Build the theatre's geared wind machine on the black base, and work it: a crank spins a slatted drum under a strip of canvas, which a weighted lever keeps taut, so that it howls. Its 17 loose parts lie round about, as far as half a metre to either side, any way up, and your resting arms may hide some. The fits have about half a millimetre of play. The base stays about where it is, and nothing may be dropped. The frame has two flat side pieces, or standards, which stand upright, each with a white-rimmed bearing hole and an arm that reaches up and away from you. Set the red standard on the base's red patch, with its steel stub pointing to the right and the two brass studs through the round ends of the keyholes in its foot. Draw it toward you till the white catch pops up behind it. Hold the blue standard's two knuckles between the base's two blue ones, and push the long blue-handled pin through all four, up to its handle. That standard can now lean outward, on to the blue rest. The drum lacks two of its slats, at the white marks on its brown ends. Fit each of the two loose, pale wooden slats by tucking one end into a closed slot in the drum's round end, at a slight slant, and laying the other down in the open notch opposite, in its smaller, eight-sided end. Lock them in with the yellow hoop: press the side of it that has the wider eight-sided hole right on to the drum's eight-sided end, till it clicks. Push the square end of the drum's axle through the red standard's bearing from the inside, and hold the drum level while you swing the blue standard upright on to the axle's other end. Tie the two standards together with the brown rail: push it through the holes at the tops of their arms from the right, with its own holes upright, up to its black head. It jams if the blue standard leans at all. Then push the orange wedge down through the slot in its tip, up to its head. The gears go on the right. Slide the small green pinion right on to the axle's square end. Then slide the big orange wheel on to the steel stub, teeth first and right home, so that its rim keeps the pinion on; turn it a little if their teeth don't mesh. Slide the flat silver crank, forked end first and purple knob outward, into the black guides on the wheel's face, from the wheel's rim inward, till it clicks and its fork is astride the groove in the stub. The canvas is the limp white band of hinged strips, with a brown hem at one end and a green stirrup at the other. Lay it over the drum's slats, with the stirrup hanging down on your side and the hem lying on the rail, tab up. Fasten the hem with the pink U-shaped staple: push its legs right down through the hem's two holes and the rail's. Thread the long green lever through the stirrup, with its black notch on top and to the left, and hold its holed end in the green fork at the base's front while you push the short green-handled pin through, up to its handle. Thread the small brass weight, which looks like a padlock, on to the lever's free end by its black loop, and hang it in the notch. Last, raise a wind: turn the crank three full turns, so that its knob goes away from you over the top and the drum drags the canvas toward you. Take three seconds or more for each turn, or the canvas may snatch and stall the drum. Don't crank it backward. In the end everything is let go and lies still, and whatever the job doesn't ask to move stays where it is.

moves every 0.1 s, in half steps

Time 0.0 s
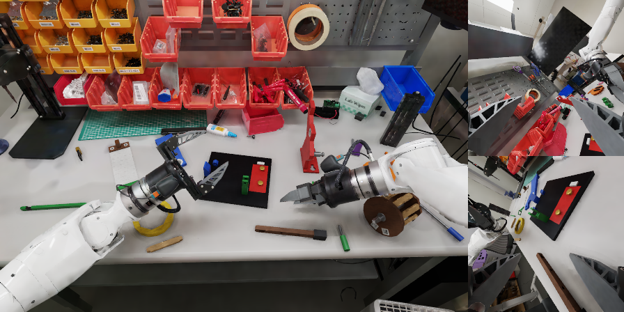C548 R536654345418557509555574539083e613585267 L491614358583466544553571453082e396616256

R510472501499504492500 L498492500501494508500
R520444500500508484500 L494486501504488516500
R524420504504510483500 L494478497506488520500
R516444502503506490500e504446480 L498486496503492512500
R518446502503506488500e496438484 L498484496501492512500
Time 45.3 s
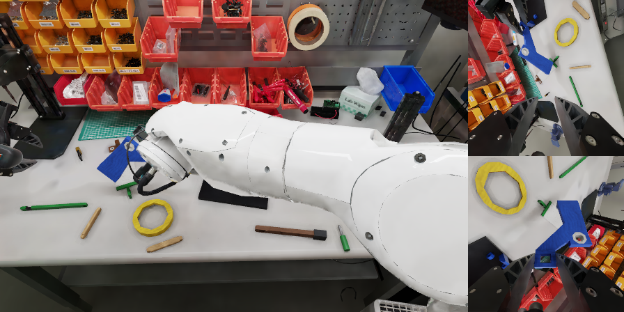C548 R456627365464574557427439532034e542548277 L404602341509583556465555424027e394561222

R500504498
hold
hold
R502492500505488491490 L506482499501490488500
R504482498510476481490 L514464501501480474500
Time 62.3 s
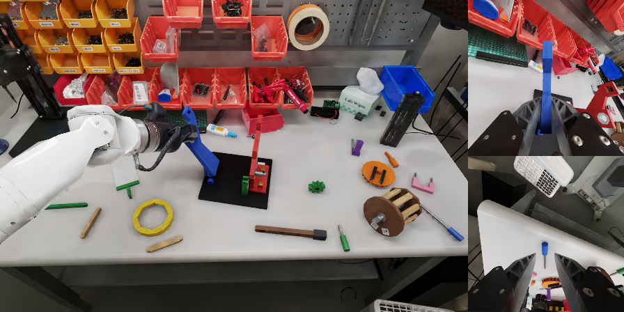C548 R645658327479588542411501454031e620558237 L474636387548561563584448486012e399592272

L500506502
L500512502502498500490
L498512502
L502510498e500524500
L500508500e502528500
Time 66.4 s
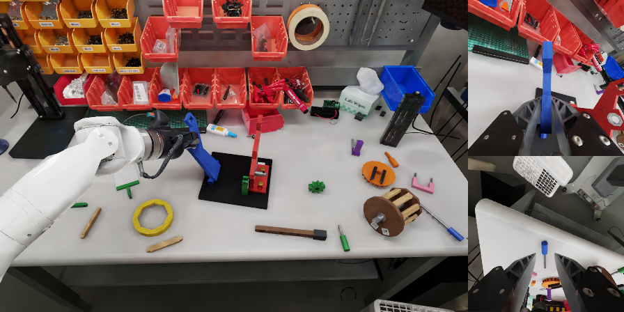C548 R645658328479589541411500454031e620559238 L474642388549560564584447486012e400602272

R497498510
R500500504
hold
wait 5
R497518508
R493538515
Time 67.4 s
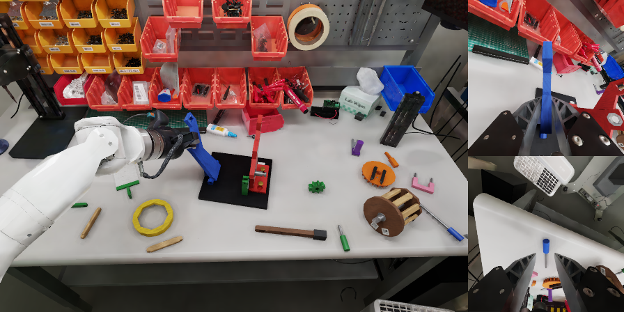C548 R644660330480589541411501455031e620559240 L474642388549560564584447486012e400602272

R491548511
R493546509
R493536509
R493530509
R496518502500500502470
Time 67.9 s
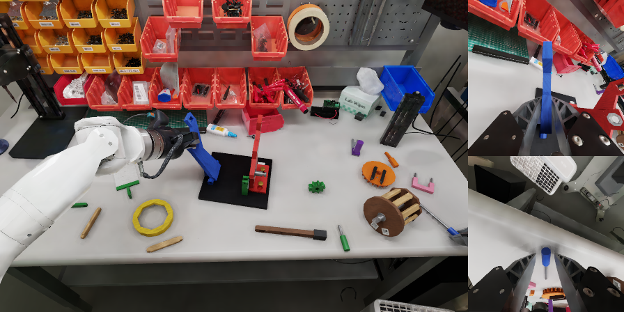C548 R643668333480589541411501455024e620564244 L474642388549560564584447486012e400602272

R498508498500500502470
R500502498500500502484
R500502498500500500488
R500502500500500500488
R500502498500500500488
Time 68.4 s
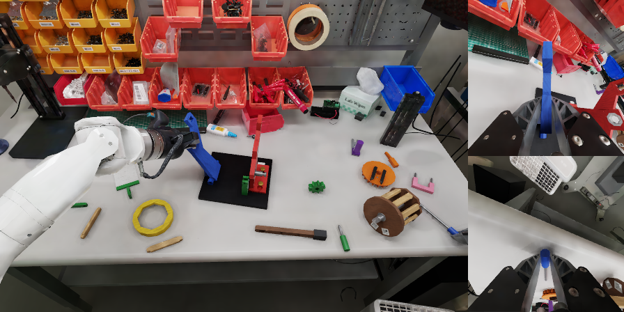C548 R643669333479589541411500455014e620564244 L474642388549560564584447486012e400602272

R500488496
R501474494
R507454491
R509444489
R508460495e489474495
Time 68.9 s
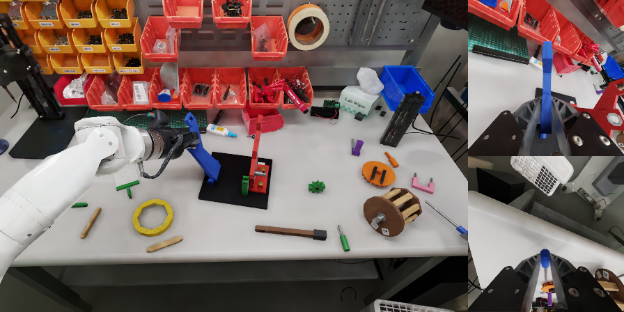C548 R643661331479589541411500455014e620560241 L474642388549560564584447486012e400602272

R504482502e492486505
hold
hold
hold
R467466507498508500490
R433432517498518500490
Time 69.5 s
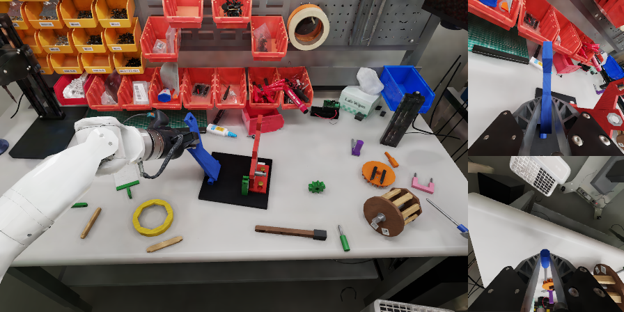C548 R640657331481589541408499460014e617556240 L474642388549560564584447486012e400602272

R414404529500518498490
R414404527500518498490
R420430524502514498490
R426452523502510498490e459452496
R430466519500512498490e458458504
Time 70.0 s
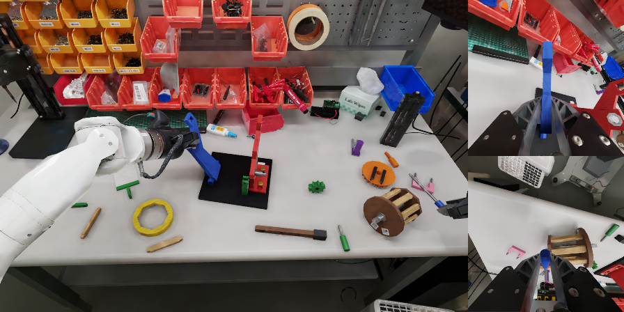C548 R620641336488590542403499475014e608542235 L474642388549560564584447486012e400602272

R461478510500506496490
R457488510500504498490
R443494516500510498490
R424492520500510500490
R447496511500506500490
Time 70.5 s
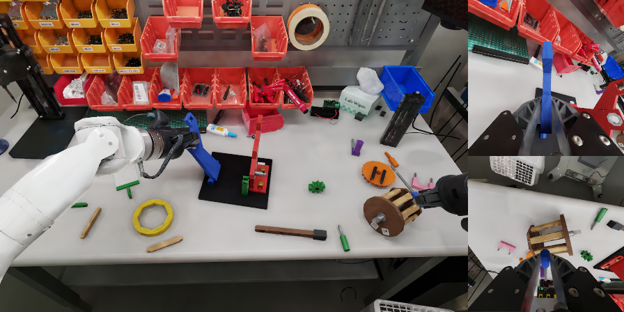C548 R607639340492590543401499483014e602537236 L474642388549560564584447486012e400602272

R449500511500506498490
R439500516500510498490
R423498518498510498490
R447500511500506498490
R447500511500506498490
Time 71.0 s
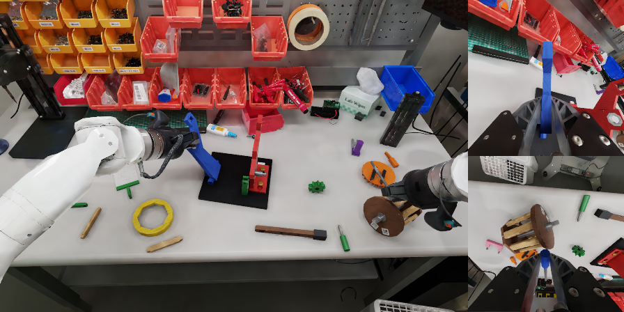C548 R593639343496590544400500492014e596533241 L474642388549560564584447486012e400602272

R439500514500510500490
R424500520500510498490
R449502511498506498490
R447502511500506498490
R439500516500510498490
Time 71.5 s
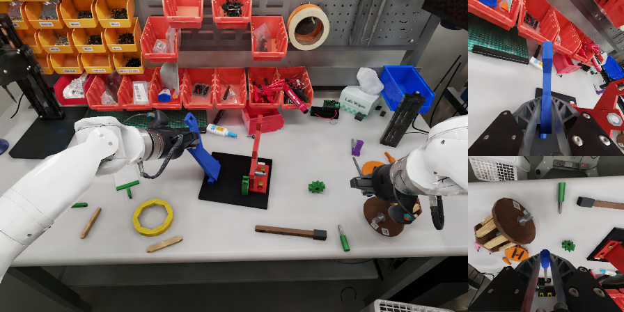C548 R579639347500590544400499502014e586530246 L474642388549560564584447486012e400602272

R423502516500508498490
R449502513500506498490
R449508511500508498490
R439512516500512498490
R425516517500510498490
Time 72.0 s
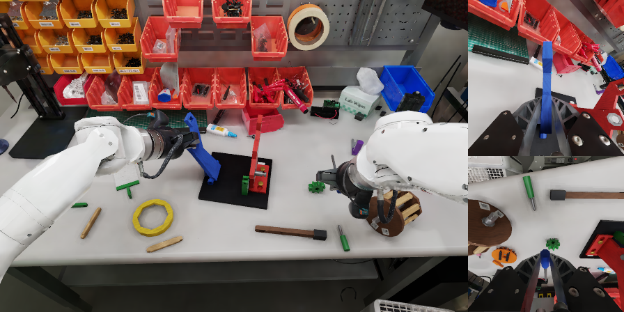C548 R563640351505590544401500512014e575529253 L474642388549560564584447486012e400602272

R453512513
R457522510502504498490
R451532513502510498490
R435544510500510498490
R457530508500506498490
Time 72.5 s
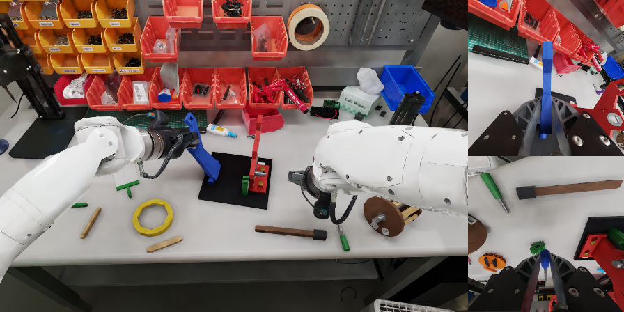C548 R551647354509589544402500520014e565532261 L474642388549560564584447486012e400602272

R460536506500506500490
R459542512502510500490
R452550507498508500490
R464536504
R478532504500502498490
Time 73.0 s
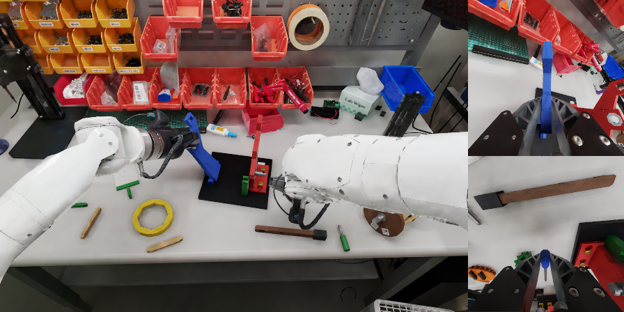C548 R543656356512589544404500527014e558537269 L474642388549560564584447486012e400602272

R486530503
R488530499
R488524501500502500490
R490520501
R492518501e503512512
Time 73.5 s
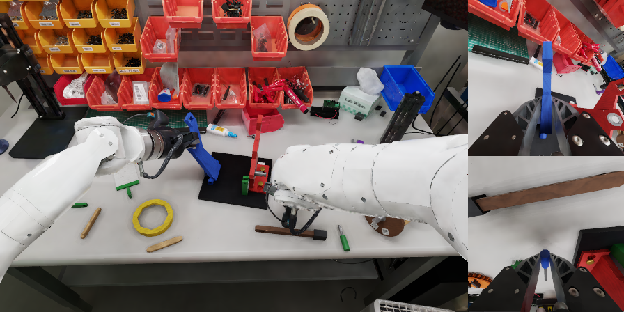C548 R541662356514589544404501528014e555540272 L474642388549560564584447486012e400602272

R492514501e505510512
R492514501
R494514503
R494510503
R496504500
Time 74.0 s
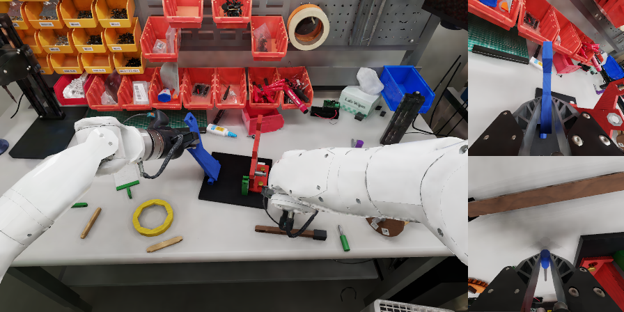C548 R540665356514589544404501528014e556542275 L474642388549560564584447486012e400602272

hold
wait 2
R496504500
R496512500
R498514498
R500514498
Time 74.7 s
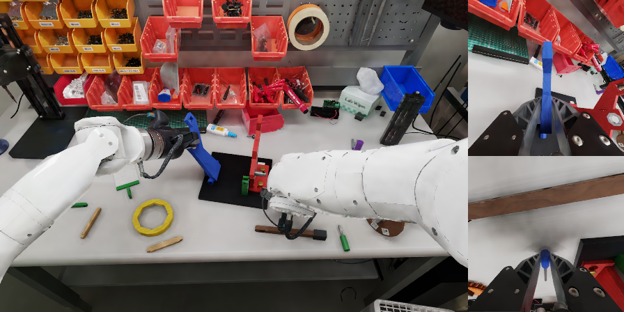C548 R539667356513589544404500528014e555543275 L474642388549560564584447486012e400602272

R500514500
R502514498
R502510500
R500500500
R500500500
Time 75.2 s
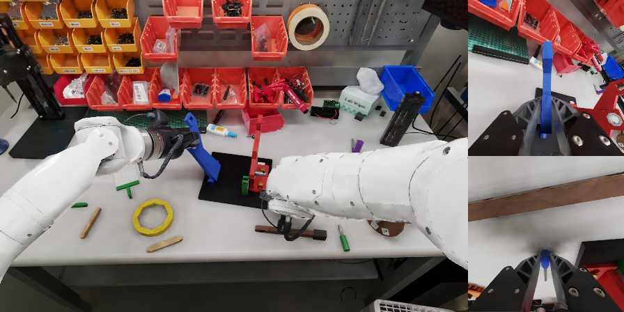C548 R539668357513589544404500528014e555544276 L474642388549560564584447486012e400602272

hold
hold
hold
R500500500500500500514
R500500500500500500512
R500500500500500500509
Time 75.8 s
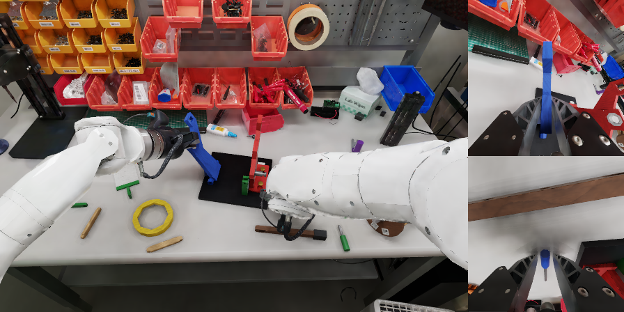C548 R539668357513589544404500528025e555544276 L474642388549560564584447486012e400602272

hold
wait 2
R499486492
R497472486
R492446481
R491430475
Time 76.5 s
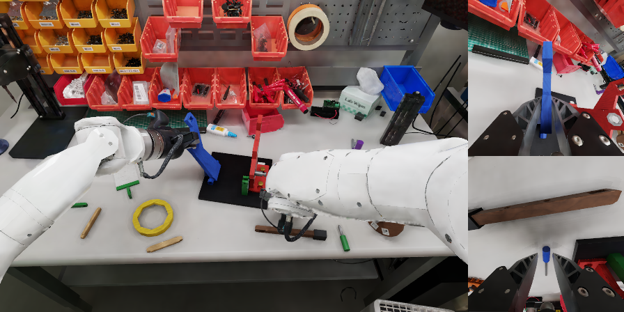C548 R538662353514589543404501528025e555540273 L474642388549560564584447486012e400602272

R493450487
R496478498
hold
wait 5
R503520506500500500505
R505540512502500500506
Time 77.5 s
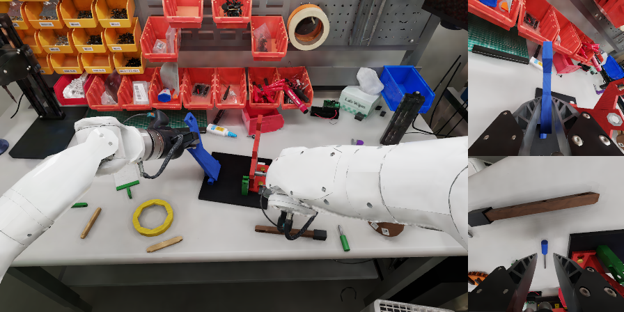C548 R537660353513589545404500528028e556538270 L474642388549560564584447486012e400602272

R507548513
R507546509
R507536511
R507530511
R503516508500498500470
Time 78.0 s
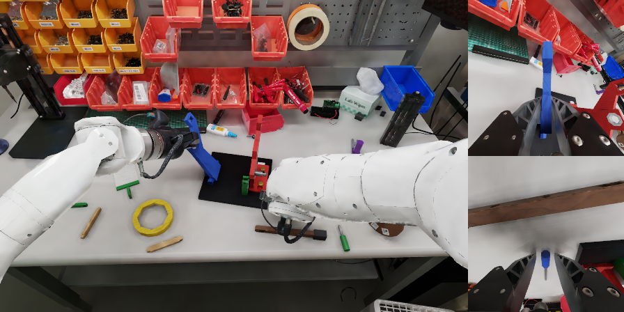C548 R539668355513589545404500528023e555543275 L474642388549560564584447486012e400602272

R502508504500498500470
R502502502500500500484
R504502500500500500488
R504502500500500500488
R502502500500500500488
R502490498
R502476496
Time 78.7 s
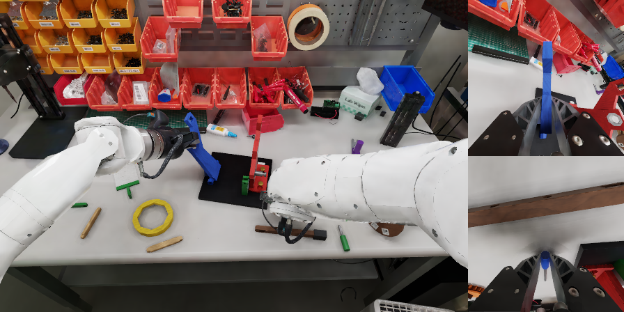C548 R539668355513589544404500527014e555543275 L474642388549560564584447486012e400602272

R499454492
R493442487
R491460493
R494482501
R496496500
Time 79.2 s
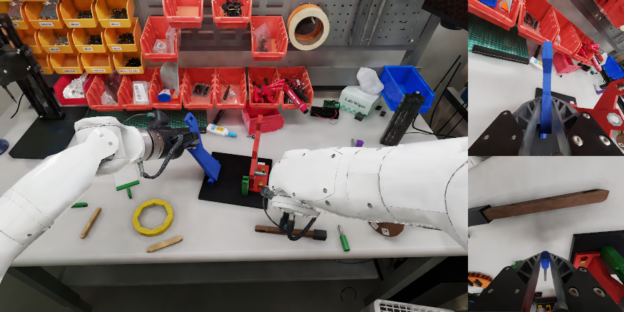C548 R538660353513589545404500528014e556538270 L474642388549560564584447486012e400602272

hold
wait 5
R502508504
R503516506
R505520506
R507518505
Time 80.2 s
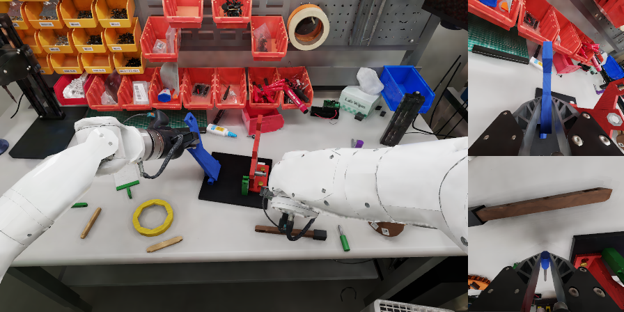C548 R538662354512589545404499528014e556539272 L474642388549560564584447486012e400602272

R505518508
R505518508
R505516506
R504510504
R502504502
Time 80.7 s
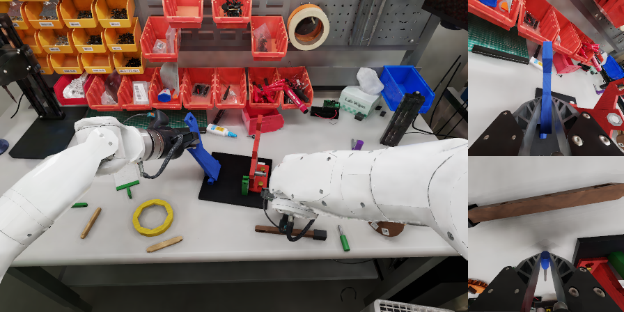C548 R539665355512589545404499528014e556541274 L474642388549560564584447486012e400602272

hold
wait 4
R500508500
R500512500498500498490
R500516498
R500516500
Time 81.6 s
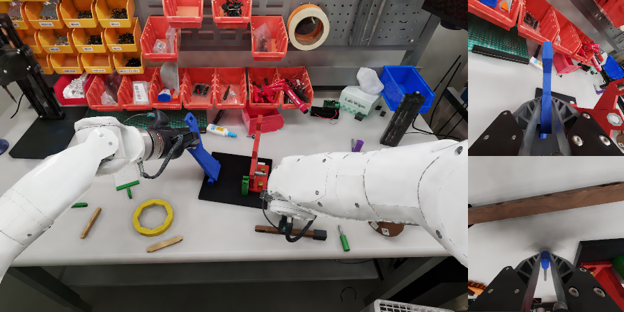C548 R539667355513589544404501527014e555543275 L474642388549560564584447486012e400602272

R502514498
R500510500
R500508500
R500508498
R500500500
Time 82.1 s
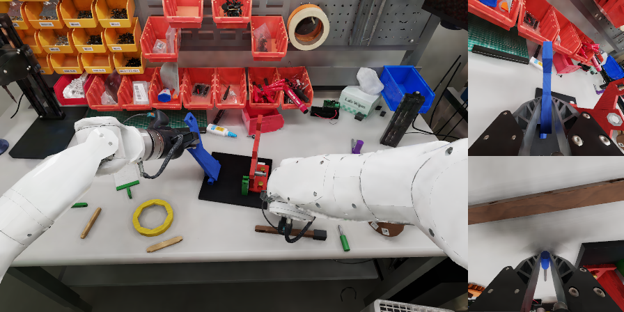C548 R539668356513589545404500528014e555544276 L474642388549560564584447486012e400602272

hold
hold
hold
hold
R500500500502500500514
R500500500502500500512
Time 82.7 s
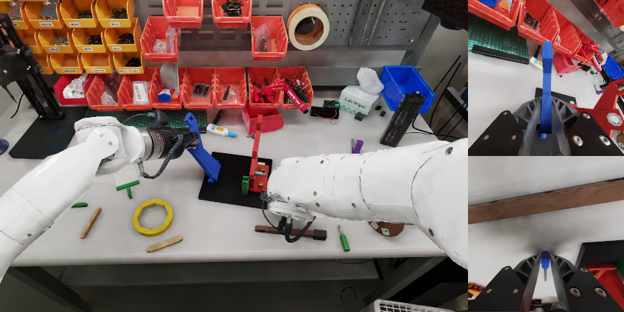C548 R539668356513589545404501528020e555544276 L474642388549560564584447486012e400602272

R500500500500500500509
hold
hold
hold
R497486492
R497472486
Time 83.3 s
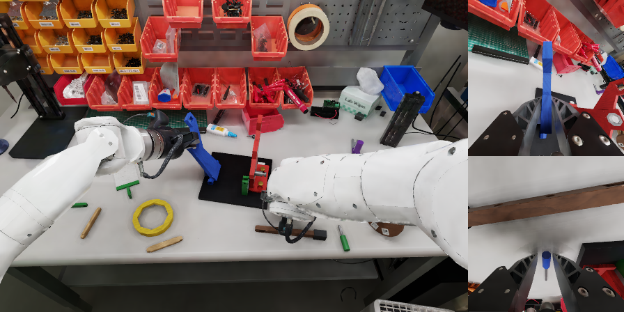C548 R539667355514589544404501528025e555542274 L474642388549560564584447486012e400602272

R490448481
R489432475
R491450487
R496478498
hold
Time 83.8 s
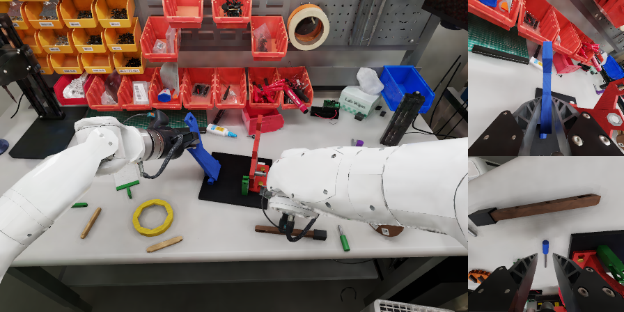C548 R538658351513588545404501528025e556536268 L474642388549560564584447486012e400602272

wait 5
R497502494500500500505
R497502488500500502505
R497502488
R497500494
hold
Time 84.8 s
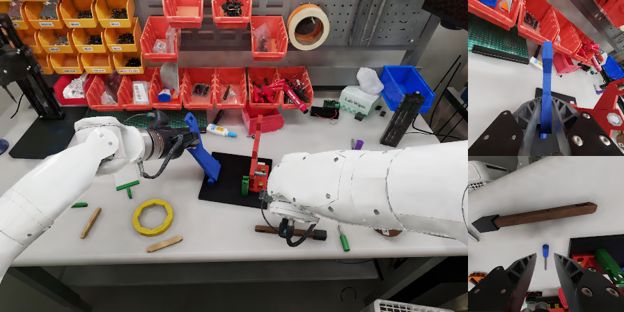C548 R537658349513589544404500528029e557536268 L474642388549560564584447486012e400602272

hold
hold
R501518510
R504536518
R510546517
R510544515
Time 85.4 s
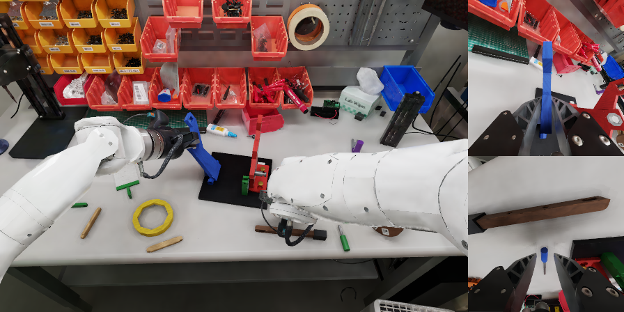C548 R538664352512588545404499528029e556539272 L474642388549560564584447486012e400602272

R507536513
R507532511
R505518508500500498471
R504510502500500498471
R502504502500500498485
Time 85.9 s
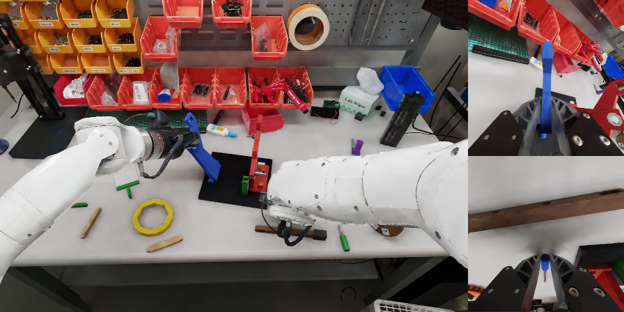C548 R538668354512589545404499528014e555543275 L474642388549560564584447486012e400602272

R502502500500500498487
R504502500500500498487
R502502498500500500487
R502488498
R502474496
R499454492
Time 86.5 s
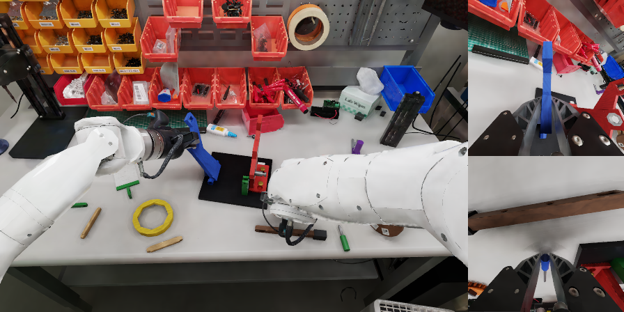C548 R539665353513589544404500528014e555541273 L474642388549560564584447486012e400602272

R493444487
R493462493
R496484500
hold
R498496500
R498496500
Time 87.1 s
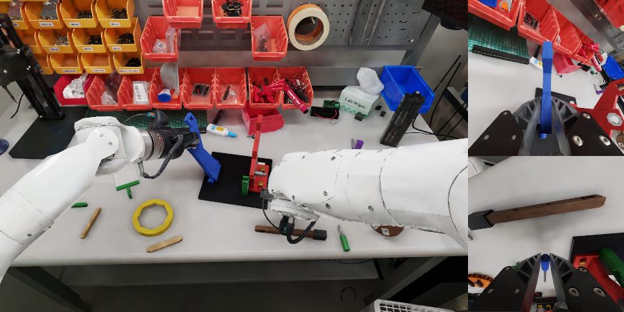C548 R538660352513589545404500528014e556538270 L474642388549560564584447486012e400602272

hold
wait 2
R500508504
R501514506
R502518504498498498490
R504518504
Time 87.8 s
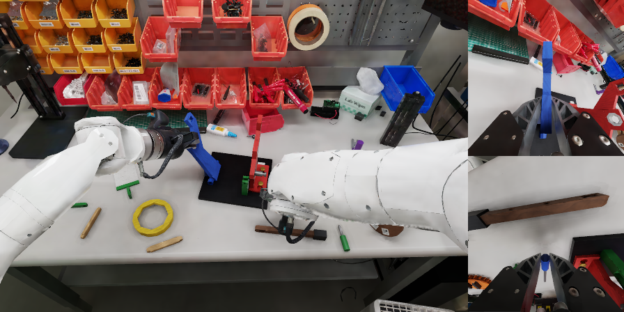C548 R538662352513589545404500527014e556539271 L474642388549560564584447486012e400602272

R502518504
R502520504
R502516504
R502510502
R502504502
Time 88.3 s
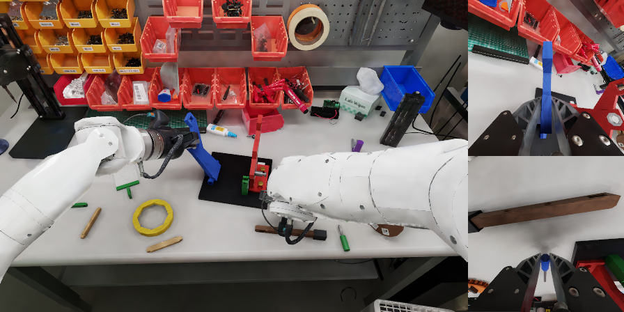C548 R538665353513589544404500527014e556541273 L474642388549560564584447486012e400602272

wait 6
R500506500
R500512500
R500510498
R500510498
R500514500
